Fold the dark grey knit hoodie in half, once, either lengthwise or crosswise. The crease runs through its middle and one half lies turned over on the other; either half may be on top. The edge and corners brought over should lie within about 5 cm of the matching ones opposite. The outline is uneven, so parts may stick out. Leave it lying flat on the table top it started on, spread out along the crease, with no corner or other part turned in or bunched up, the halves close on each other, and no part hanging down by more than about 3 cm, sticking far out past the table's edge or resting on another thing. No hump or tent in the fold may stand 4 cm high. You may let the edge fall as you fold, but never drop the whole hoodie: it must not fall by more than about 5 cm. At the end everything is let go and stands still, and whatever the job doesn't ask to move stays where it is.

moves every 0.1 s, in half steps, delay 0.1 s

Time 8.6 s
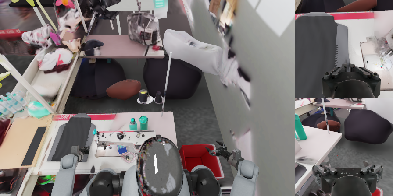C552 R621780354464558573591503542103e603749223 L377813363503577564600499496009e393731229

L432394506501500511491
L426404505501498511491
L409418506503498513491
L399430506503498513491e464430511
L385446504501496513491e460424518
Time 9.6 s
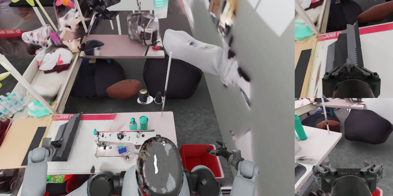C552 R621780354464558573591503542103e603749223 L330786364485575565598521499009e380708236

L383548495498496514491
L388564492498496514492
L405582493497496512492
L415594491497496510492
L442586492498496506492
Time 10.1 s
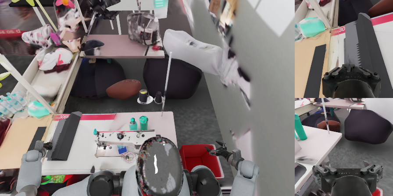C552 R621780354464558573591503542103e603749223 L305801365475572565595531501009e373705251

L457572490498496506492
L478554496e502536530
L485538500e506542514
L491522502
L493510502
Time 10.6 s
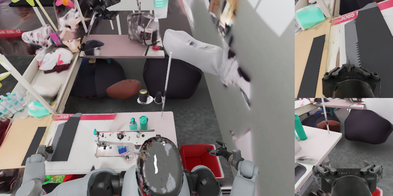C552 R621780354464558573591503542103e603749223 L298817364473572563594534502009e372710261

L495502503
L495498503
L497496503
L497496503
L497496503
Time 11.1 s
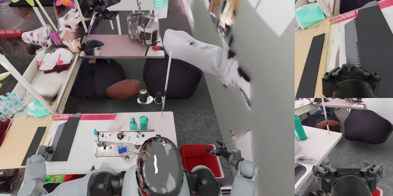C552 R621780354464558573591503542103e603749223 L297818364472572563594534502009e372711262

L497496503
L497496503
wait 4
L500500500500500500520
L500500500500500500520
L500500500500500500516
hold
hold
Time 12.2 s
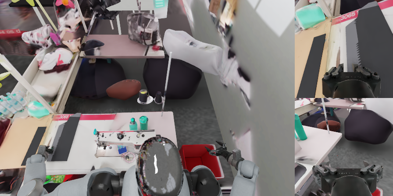C552 R621780354464558573591503542103e603749223 L297818364472572564594534502027e372711262

hold
hold
L508472479500500500509
L515462477500500500509
L528448472498504499506
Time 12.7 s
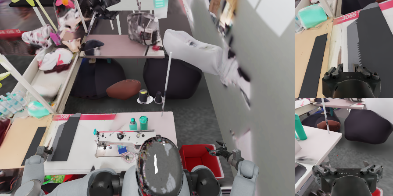C552 R621780354464558573591503542103e603749223 L297814361471572564594535503032e372708259

L526460480
L525446469
L534424458
L522444473
L514478502
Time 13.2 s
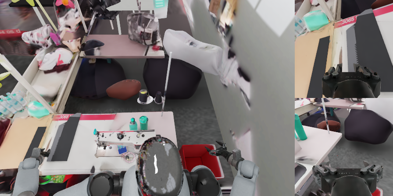C552 R621780354464558573591503542103e603749223 L302800353472572563594534502035e374701244

L509498505
hold
hold
hold
hold
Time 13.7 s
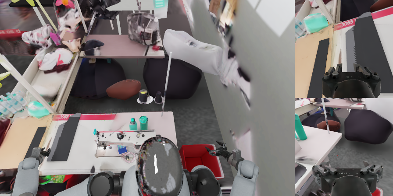C552 R621780354464558573591503542103e603749223 L304799353473572564594534502035e375700242

hold
hold
hold
hold
hold
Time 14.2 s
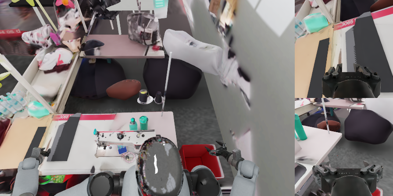C552 R621780354464558573591503542103e603749223 L304799353473572564594534502035e375700242

hold
hold
hold
hold
hold
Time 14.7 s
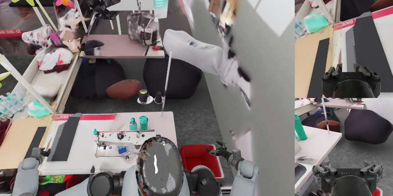C552 R621780354464558573591503542103e603749223 L304799353473572564594534502035e375700242

done
